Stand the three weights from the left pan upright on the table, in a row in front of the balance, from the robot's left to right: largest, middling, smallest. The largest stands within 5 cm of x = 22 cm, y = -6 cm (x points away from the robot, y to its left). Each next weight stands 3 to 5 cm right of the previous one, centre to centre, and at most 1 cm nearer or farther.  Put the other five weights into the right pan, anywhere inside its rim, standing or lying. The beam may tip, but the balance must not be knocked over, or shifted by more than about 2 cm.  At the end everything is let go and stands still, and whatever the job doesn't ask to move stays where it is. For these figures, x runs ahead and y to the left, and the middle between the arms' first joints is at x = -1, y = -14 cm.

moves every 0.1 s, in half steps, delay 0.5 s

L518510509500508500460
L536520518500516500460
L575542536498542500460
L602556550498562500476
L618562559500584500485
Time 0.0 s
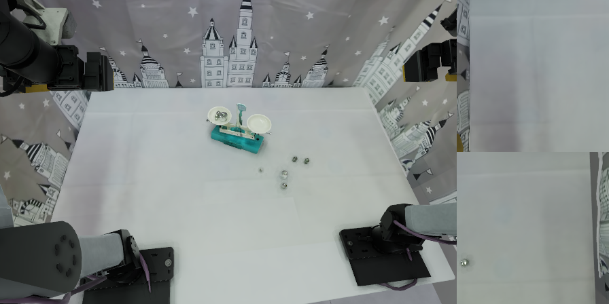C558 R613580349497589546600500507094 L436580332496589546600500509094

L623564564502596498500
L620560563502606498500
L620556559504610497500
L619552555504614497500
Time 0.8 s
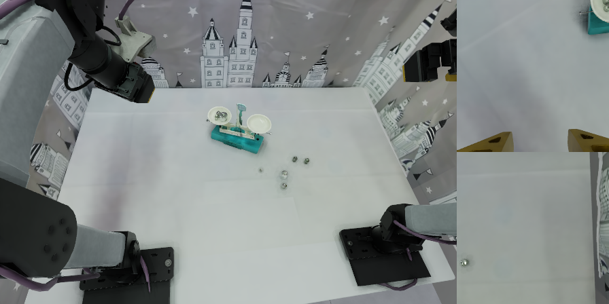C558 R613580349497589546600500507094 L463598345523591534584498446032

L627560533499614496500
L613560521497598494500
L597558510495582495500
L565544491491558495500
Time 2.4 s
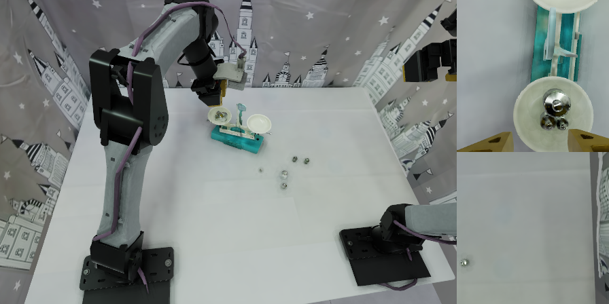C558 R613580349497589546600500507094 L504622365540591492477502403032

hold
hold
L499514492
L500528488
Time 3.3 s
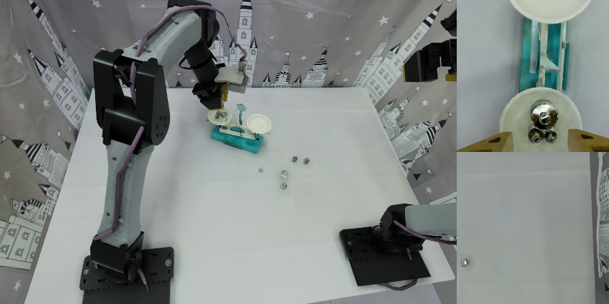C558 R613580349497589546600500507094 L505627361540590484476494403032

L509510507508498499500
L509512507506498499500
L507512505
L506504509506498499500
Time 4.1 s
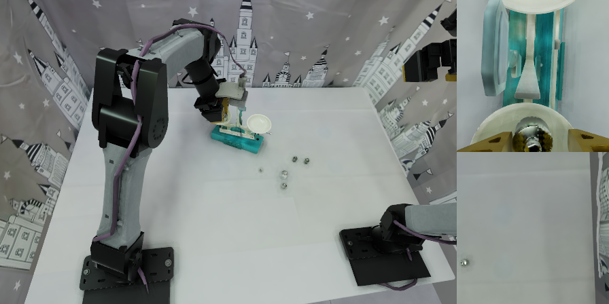C558 R613580349497589546600500507094 L506633360541590486474496403032

L501496508
L501496506
L499496506
L499496504
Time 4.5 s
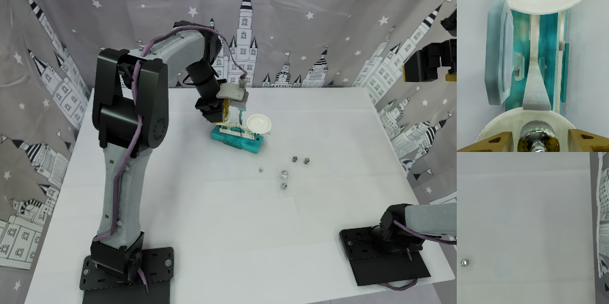C558 R613580349497589546600500507094 L507634360542590487475498403032

L498494502
L498494502
L498494500
L498494500
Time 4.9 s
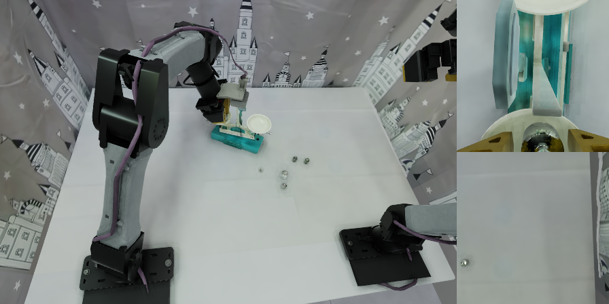C558 R613580349497589546600500507094 L507634361542590488475498403032

L498494500
L498494500
L498494500
L498494500
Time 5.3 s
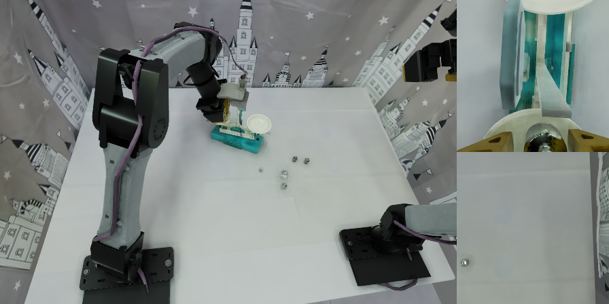C558 R613580349497589546600500507094 L507634361542590488476498403032

hold
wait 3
L498502500498500502468
L498502500498500502468
L500502502500500502478
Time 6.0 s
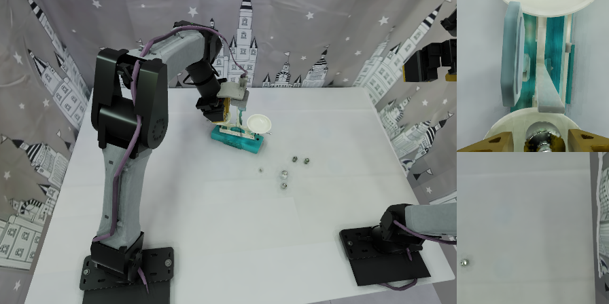C558 R613580349497589546600500507094 L507634361542590489476499403032

L500502502500500500478
L500502502500502500478
hold
hold
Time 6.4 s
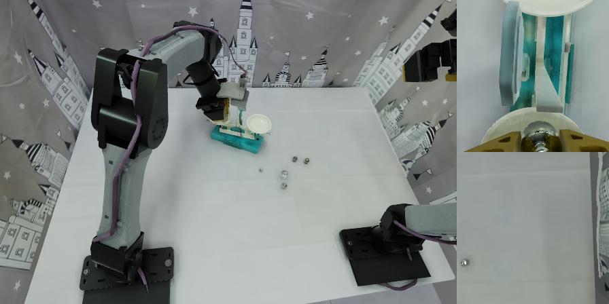C558 R613580349497589546600500507094 L507634361542590489476499403022

L503486504
L505470505
L504436501
L501414494
L492428465492500501490
L483454438488500502490
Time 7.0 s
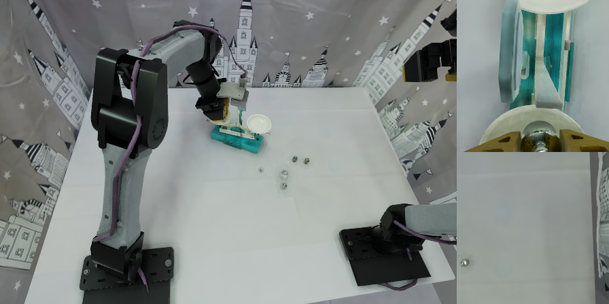C558 R613580349497589546600500507094 L507633361541590489476499403022

L470516398485500505490
L463542380490500502490
L469570379
L481588398511498494490
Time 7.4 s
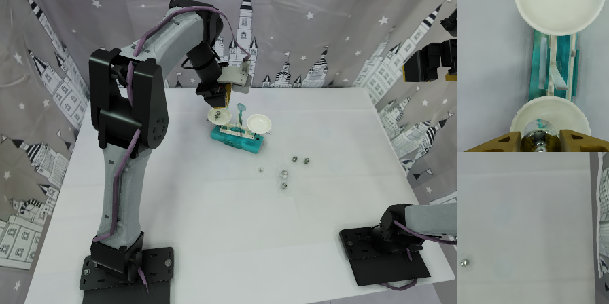C558 R613580349497589546600500507094 L508618364543590495476506403022

L498604419515498493490
L509612432517498493490
L518594464519498493490
L520576484519496491490
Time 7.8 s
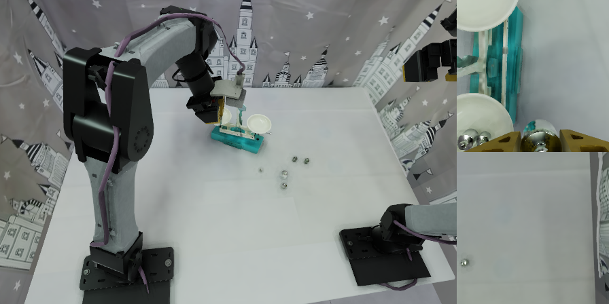C558 R613580349497589546600500507094 L500625343539590482476491403022

L522548510517496491490
L519534517515496491490
L517522515511498494490
L511522506505498495490
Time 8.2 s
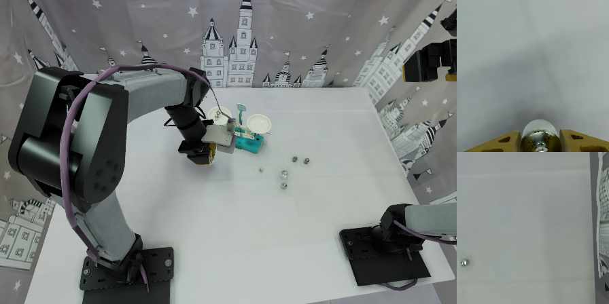C558 R613580349497589546600500507094 L498643324538591481475490404022

L508518499
L503516495
L503516493
L503516491
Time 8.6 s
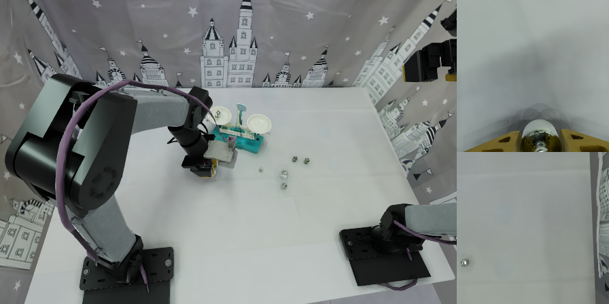C558 R613580349497589546600500507094 L500649325540591488476498403022

L503516491
L503514491
L503508493
L502502498
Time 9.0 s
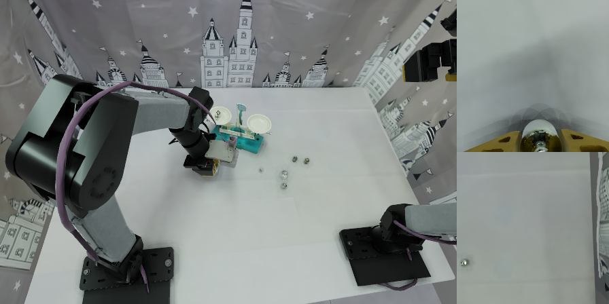C558 R613580349497589546600500507094 L501649326541591490476500403022

hold
hold
L502498498500500498514
L502498498500500498514
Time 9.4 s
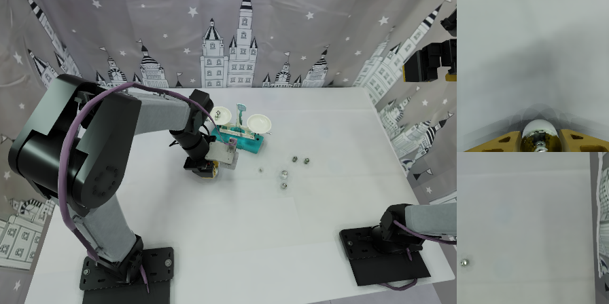C558 R613580349497589546600500507094 L501651325541591489477499403022

L502498498500500498513
hold
hold
hold
L497484505
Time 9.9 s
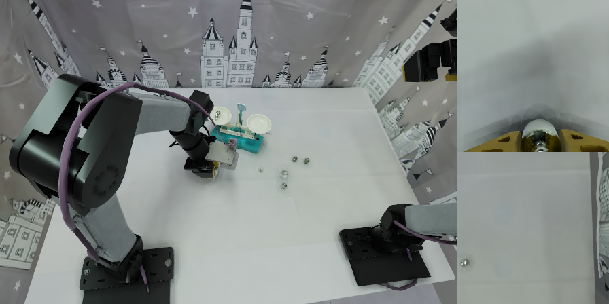C558 R613580349497589546600500507094 L501651325542590489477499403034

L495470507
L486430513500482502500
L481390521504464499500
L474366547504434501488
L466368565502410502488
L468402589497394505493
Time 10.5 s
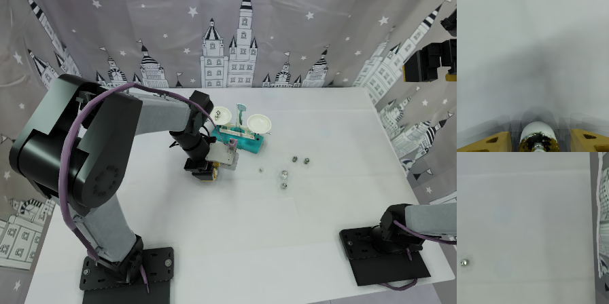C558 R613580349497589546600500507094 L501651324542590488477498403035

L472432600493386505500
L488448618495382507500
L499454634497378507500
L509468638501388506500
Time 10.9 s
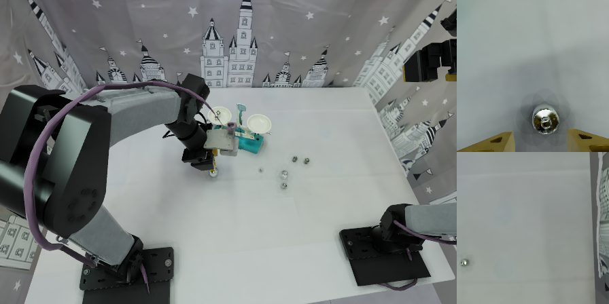C558 R613580349497589546600500507094 L500633330546589501500501400024

L514476631503402506500
L507494600505426505500
L501504577507444505500
L492506546507464505500
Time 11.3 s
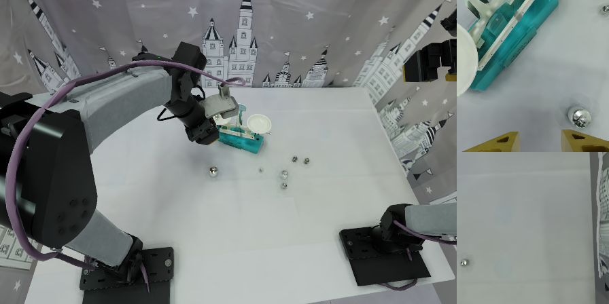C558 R613580349497589546600500507094 L499624344538590519551497414024

L494496536509478505500
L496486533513486504500
L497484531513492504500
L499484531513494504500
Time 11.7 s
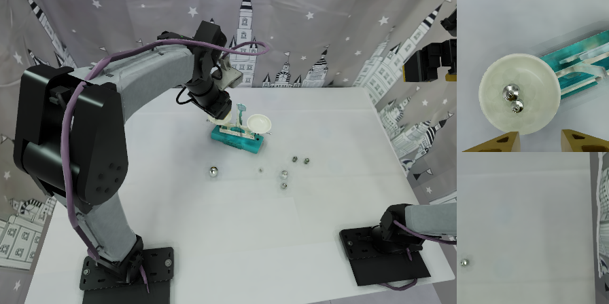C558 R613580349497589546600500507094 L502624359526592529580496441024

L499484529513496504500
L498486525511496502500
L498494514507498503500
L499500508
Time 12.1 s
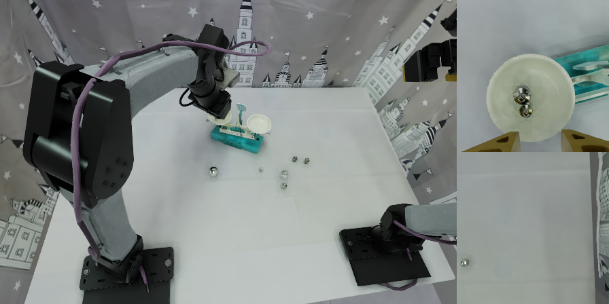C558 R613580349497589546600500507094 L502625360524592530584496445024

L498502502
hold
hold
hold
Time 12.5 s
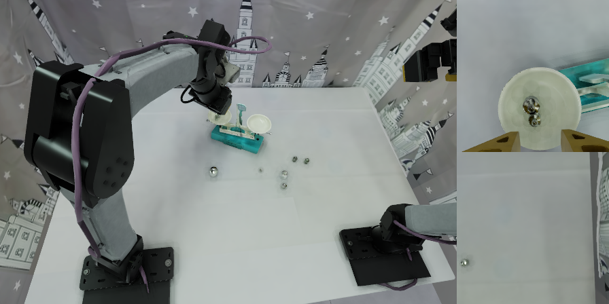C558 R613580349497589546600500507094 L502623363523591535585499447024

L500514502489500506500
L501530506478500512500
L501542506474500515500
L495554495474500515500
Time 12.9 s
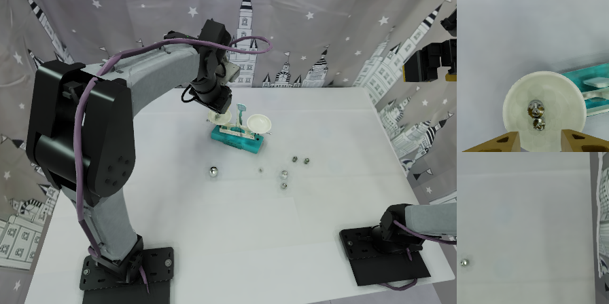C558 R613580349497589546600500507094 L502624363522591535585500447024

L491548481480500512500
L493536483487500506500
L496524489492500503500
L496524490
L499526492
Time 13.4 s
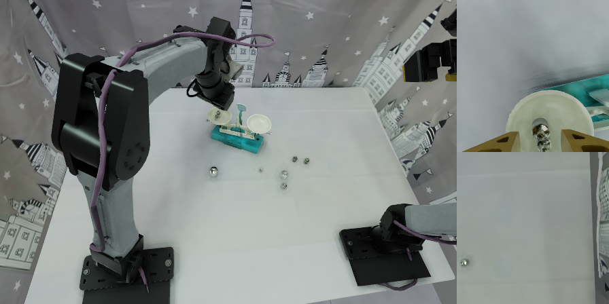C558 R613580349497589546600500507094 L503628367518594528585500447024

L499530494494500503500
L497526492494500503500
L496522490494500503500
L496518489494500503500
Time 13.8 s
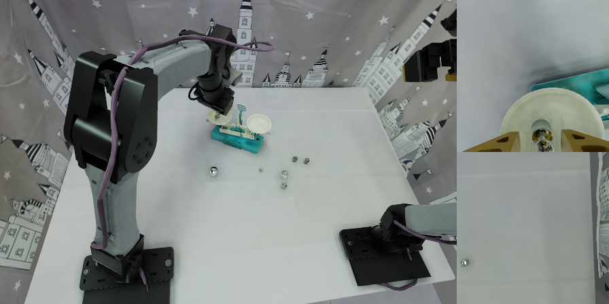C558 R613580349497589546600500507094 L503631367516595525585500447024

L496518487494500503500
L496518487494500503500
L496518487494500503500
L496516487494500503500
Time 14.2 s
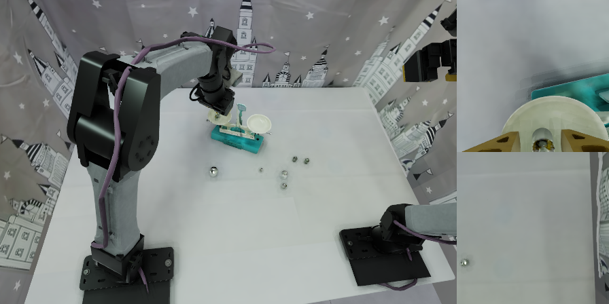C558 R613580349497589546600500507094 L503632367516595526585500447024

L497510492
L497506494
L497504496
L497502496
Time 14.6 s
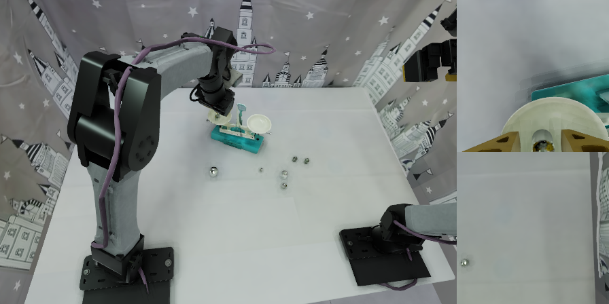C558 R613580349497589546600500507094 L503633367516596525585500447024

hold
hold
L498502498498500500476
L498502498498500500476
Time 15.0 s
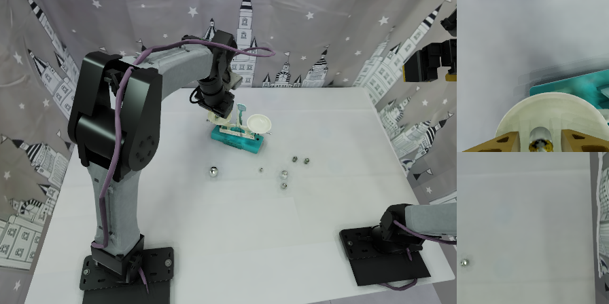C558 R613580349497589546600500507094 L503634366515596524585500447024

L500502498498500500487
L500502498498500500487
L498502498498500500487
hold
hold
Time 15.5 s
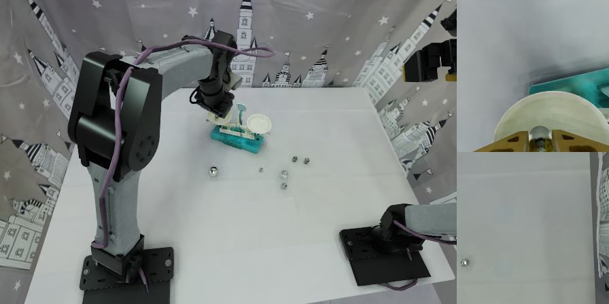C558 R613580349497589546600500507094 L503634366515596524585500447013

L500486502
L501472504
L501434504
L501398504
L497388482506500497490
L492398455
L482446404502506500490
L480472373506516497490
